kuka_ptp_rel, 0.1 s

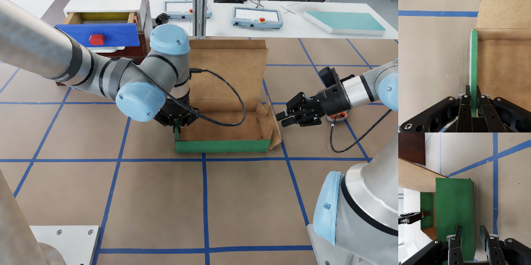R joints 60 -85 140 -125 -45 -36, 412 -240 62, 13 74 -66, 1 -67 -74, 33. L joints -113 -104 -126 -32 94 -25, 405 77 32, 14 1 -99, 2 -100 -1, 10. Camera -78 32 577, 65 -3 -76, -2 -100 2

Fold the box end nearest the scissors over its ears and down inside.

R: PTP_REL {A1 0.70, A2 0.01, A3 0.21, A4 -0.73, A5 0.42, A6 0.85}
R: GRIP(41.9)
L: GRIP(0.0)
